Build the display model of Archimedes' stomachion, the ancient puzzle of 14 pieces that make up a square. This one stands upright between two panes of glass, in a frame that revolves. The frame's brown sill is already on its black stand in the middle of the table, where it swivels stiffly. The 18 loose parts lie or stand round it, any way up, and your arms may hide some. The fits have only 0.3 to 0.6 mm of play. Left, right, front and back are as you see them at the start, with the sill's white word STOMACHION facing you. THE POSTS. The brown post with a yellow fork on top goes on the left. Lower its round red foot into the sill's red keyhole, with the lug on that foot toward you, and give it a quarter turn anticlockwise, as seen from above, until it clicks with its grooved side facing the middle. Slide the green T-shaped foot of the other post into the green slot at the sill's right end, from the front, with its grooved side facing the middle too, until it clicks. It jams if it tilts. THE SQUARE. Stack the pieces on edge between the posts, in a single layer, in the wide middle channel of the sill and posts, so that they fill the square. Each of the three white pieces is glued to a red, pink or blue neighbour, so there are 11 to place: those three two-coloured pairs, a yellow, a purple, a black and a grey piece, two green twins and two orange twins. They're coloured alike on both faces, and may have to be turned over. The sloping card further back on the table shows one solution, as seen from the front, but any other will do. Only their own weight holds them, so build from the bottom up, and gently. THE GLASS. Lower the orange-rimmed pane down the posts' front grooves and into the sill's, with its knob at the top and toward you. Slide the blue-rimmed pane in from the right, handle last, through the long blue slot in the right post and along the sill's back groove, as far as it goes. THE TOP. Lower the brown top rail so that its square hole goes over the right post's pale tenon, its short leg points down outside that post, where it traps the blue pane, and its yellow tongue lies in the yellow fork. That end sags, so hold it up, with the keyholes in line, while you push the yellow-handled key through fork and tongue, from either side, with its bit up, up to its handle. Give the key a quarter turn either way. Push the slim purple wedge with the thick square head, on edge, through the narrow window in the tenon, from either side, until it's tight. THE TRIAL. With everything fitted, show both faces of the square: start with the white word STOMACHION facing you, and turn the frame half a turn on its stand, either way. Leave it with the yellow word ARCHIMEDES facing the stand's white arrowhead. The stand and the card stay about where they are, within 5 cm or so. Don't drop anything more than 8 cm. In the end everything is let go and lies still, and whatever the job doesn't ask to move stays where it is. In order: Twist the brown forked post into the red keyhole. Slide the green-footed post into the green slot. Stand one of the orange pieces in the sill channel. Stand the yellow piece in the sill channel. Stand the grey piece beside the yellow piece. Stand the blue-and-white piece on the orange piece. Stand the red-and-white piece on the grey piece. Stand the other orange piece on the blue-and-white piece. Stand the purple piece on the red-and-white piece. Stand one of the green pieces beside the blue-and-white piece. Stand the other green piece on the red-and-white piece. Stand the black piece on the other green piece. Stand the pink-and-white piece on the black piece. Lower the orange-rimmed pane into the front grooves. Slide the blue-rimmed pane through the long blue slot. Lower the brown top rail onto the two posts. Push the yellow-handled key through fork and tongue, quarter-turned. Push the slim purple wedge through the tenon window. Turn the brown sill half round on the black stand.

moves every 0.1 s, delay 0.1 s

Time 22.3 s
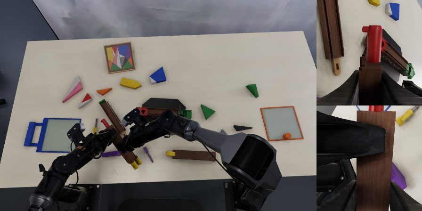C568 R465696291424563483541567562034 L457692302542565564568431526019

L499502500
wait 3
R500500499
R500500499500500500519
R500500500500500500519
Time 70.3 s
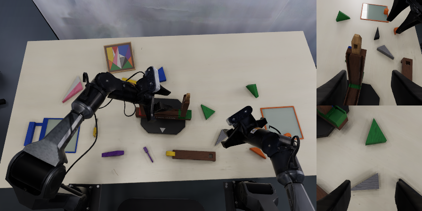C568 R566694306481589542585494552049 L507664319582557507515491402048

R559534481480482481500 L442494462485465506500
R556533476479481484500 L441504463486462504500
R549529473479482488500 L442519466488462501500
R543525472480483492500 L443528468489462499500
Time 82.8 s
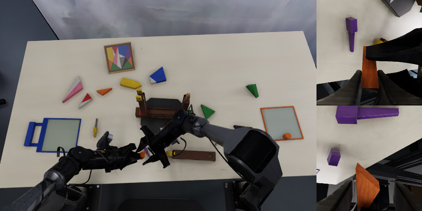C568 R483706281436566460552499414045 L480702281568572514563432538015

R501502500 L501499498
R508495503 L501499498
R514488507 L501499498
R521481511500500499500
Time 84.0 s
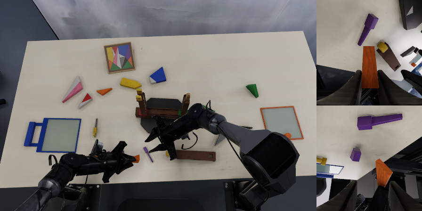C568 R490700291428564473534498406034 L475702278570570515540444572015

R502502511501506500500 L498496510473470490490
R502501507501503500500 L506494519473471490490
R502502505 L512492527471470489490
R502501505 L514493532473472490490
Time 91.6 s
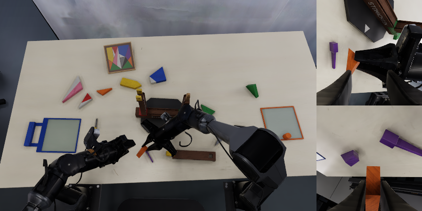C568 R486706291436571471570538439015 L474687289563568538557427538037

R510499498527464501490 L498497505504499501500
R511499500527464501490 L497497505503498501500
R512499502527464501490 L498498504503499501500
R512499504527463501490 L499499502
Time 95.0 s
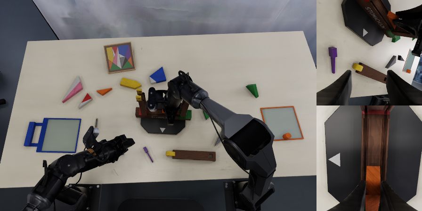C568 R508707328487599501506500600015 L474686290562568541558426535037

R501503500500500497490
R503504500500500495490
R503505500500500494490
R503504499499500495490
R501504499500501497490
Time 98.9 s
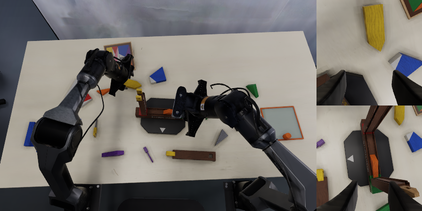C568 R519664312461587530529480594033 L467698358515597518540478589050

R525503476493532527500 L488537527494488509500
R523505478492533527500 L489532520495490508500
R522508480493532527500 L492520509496494506500
R521510482493532527500 L494511502497497504500
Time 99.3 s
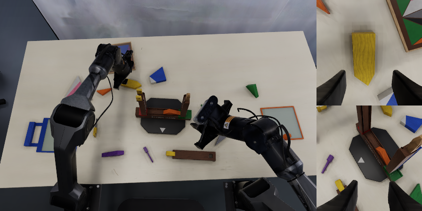C568 R529667303451578538563502578033 L464709368505599515530484594050

R518511485494529525500 L496505497497499502500
R516511489495527523500 L497504496
R512509493497522519500 L497504496
R510507495498518516500 L498504495
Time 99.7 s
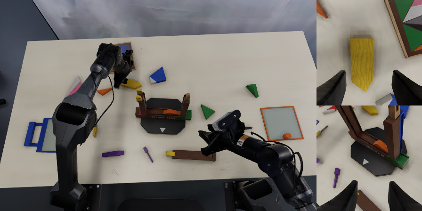C568 R536672297446569548581526553033 L463710369503599515529485595050

R506502498499511510500 L498504496
R502498501501506506500 L499503498
R500496502502503503500 L499502499
R500496503502502502500
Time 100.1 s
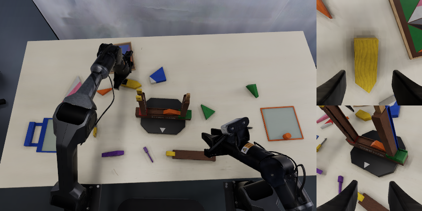C568 R538673296446565553583535543033 L463711368503599512529487595050

R500496502
R500496502
R499497502
R499498501
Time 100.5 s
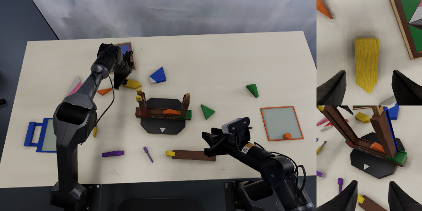C568 R538673296446564555584536542033 L463711368502599512529488595050

hold
hold
hold
hold
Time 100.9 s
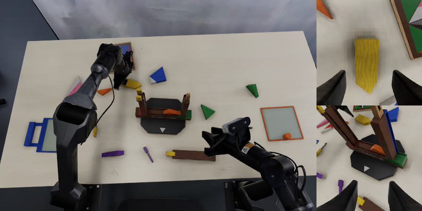C568 R538672297445563555584536542033 L463711368502599512529488595050

L501509501
L501518502501501500500
L501524503
L501526503
L501523502
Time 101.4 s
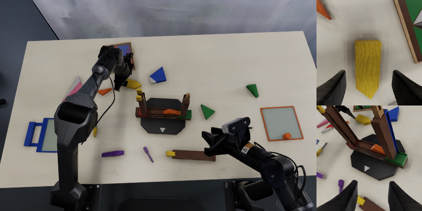C568 R538672297445563555584536542033 L463715368502599512529488595050

L501518502
L501513502
L501511502
L501511502
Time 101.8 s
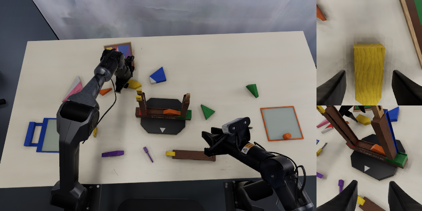C568 R538672297445563555584536542033 L463720368502599512529488595050

L501512501
L501513501
L501513501
L500510501500501500460
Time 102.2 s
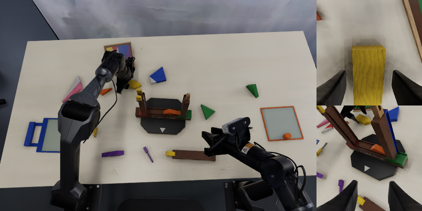C568 R538672297445563555584536542033 L464723369502599512529488595050

L500507500500501500460
L500504500500501500463
L500504500500500500465
L500504500500500500465
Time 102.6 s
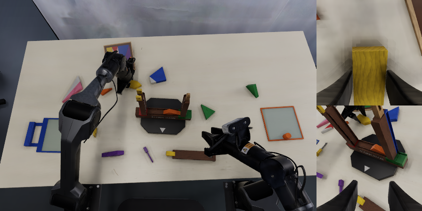C568 R538672297445563555584536542033 L464724369502599512529488595036

L500504500500501500465
L500503500
L500503500
L500503500
L500503500
L500503500
L500503500
L500503500
L500503500
R491506499492498502500 L500493500
R481512497485496504500 L499483499
R468520494475494507500 L499473498
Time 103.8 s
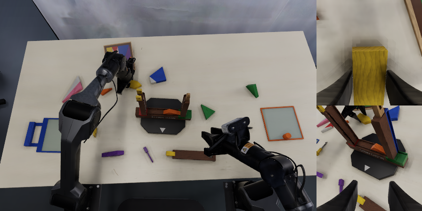C568 R537673297445564553583537541033 L464724369502599512530488595036

R460523492468493509500 L498464498
R453526489463493510500 L496454487500506499490
R450527487460493511500 L493448476500512497490
R448528484459494510500 L488447458499519495490
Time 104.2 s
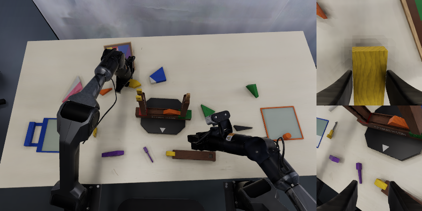C568 R525682294437574525577555531033 L463717367502599511534489593036

R448528483459495510500 L485450445498522494490
R452527483462496508500 L485456434498524492490
R456523484465498507500 L487460430499525491490
R464519486472499506500 L492468427500526489490
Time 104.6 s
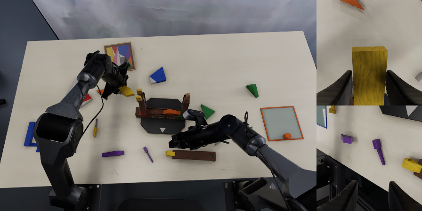C568 R510693290432573490573568506033 L459704349510599507555488582036

R471516488476500505500 L497474426501526488490
R481508492485500504500 L507483425502526485490
R489501495492499503500 L515490427502525482490
R494497497496499503500 L528497433503524478490
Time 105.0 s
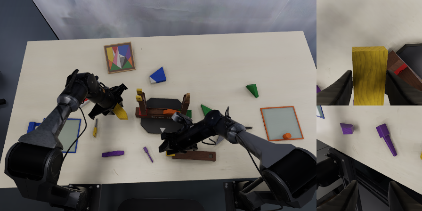C568 R503699286431568475571569490033 L459698324524597501576481563036

R495497497497499502500 L538502438503522476490
R496497497497499502500 L550506448502517473490
R496497498497499502500 L558509455500513472490
R497498498498499502500 L558510466499507473490
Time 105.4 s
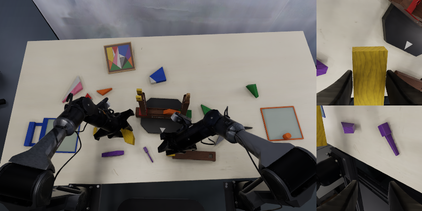C568 R502699286430567473571570489033 L471702303547588492581461544036

R498499499 L555512473498503476490
L543513481497499482490
L534512485498497486490
L521505492499497491490
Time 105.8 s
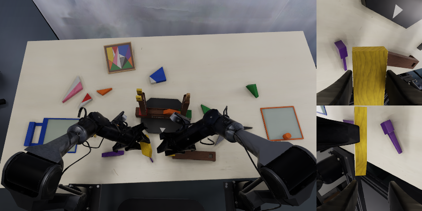C568 R501698286430565472570570488033 L487708294565575489572445542036

L512499498500498494490
L507495501500499496490
L505494501500499497490
L504494501
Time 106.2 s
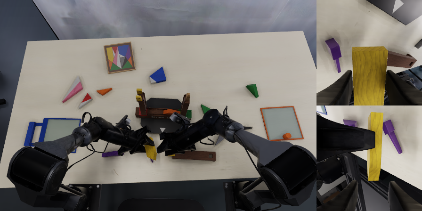C568 R501698286430565472570570489033 L490710293568573490569442543036

L504494501
L503494500
L503495499
L502496499
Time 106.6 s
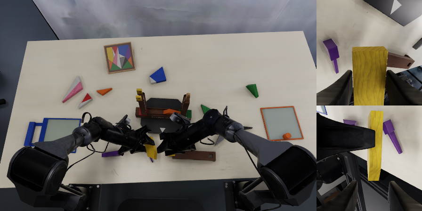C568 R501698286430565472570570489033 L490710293569572490568441544036

L502496499
L501497499
L501497499
hold
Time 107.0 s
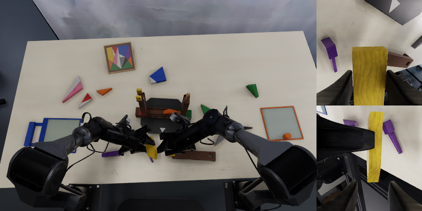C568 R501698286430565472570570489033 L491709293569572490568441544036

hold
hold
hold
R495504498499501503500
R491509497498502506500
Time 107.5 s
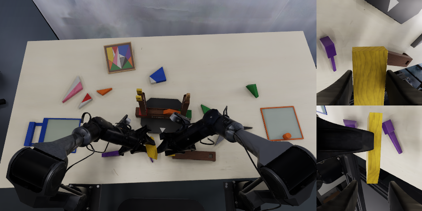C568 R501698286429565472570571489033 L491709293569571490567440544036

R493508497498502505500
R493510496499502503500
R493510497500502502500
R493511497
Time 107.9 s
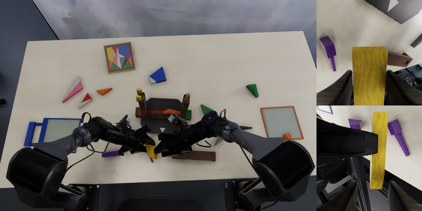C568 R498700285425560471565575487033 L491709293569571490567440544036

R495510498
R496509498
R496509498
R496509497
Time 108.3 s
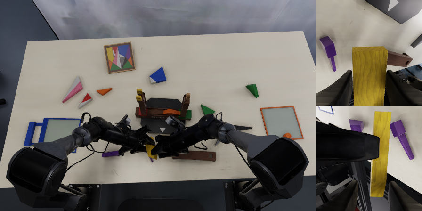C568 R496702284424559472564576486033 L491709293569571490567440544036

R496508497
R499506498499501499466
R501505499499501499466
R501503500500501500480
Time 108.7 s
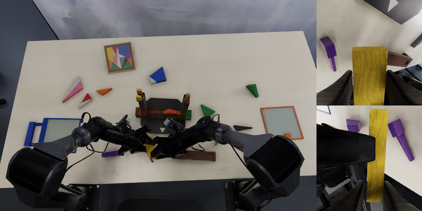C568 R494704283425560472565575486018 L491709293569571490567440544036

R500501500500501500485
R500500500500501500485
R500500500500501500485
hold
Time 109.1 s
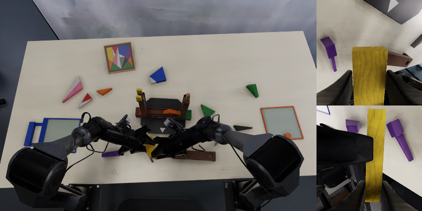C568 R494705283425560472565575485016 L490709293569571490568440543036

hold
hold
hold
L501500500500500500524
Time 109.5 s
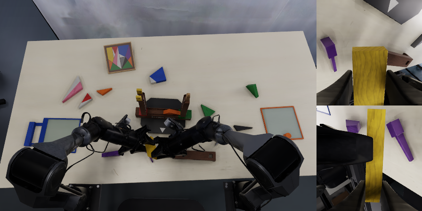C568 R494705283424559472564575485016 L490709293569571490568440543036

L500500500500500500524
L500500500500500500520
hold
hold
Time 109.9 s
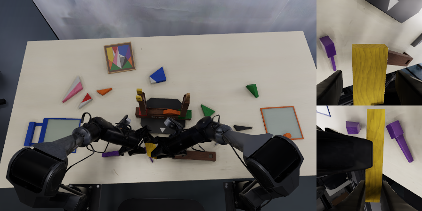C568 R494705283424560473564575484016 L491709293569571490568440543058

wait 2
L494495501
L488489502
L484484502506503502500
L482482501510505503500
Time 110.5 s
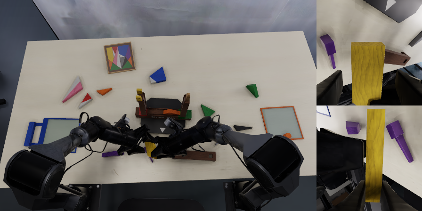C568 R494705283424560473564575484015 L489706293570571491567440543058

L481479500517508505500
L480478500522509505500
L478475500529511507500
L475474501533511508500
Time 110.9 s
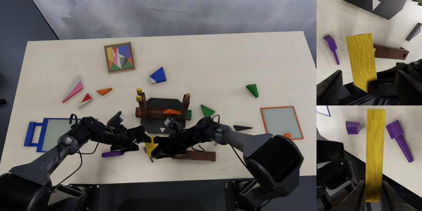C568 R494705283424560473565575484015 L485698293567574499572435526058

R499496498504493501490 L472474502537511510500
R497492497508487501490 L471473503539511511500
R496486499515480501490 L471472504540509511500
R496483500519475502490 L472471505541508511500
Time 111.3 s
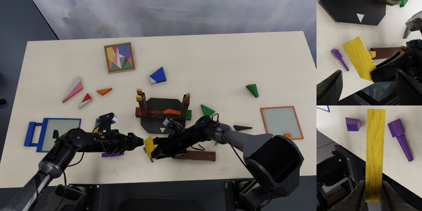C568 R494704283427561470565575492015 L478686292562576519578438491058

R498482503523472501490 L474473505538506511500
R501483505525470500490 L476475505534504510500
R504483509527470498490 L480480504528503508500
R506483512528470496490 L483483504524502507500
